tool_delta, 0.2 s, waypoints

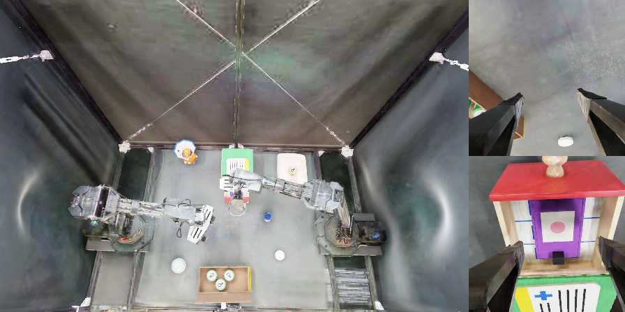R 27 1133 385, 0 99 11, -100 0 0, 64. L -91 1135 197, 21 98 -7, 40 -2 92, 49. Camera 1258, 1 90 43, 100 -1 0

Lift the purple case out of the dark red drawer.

R505500506500499500501 L504495504502501499502
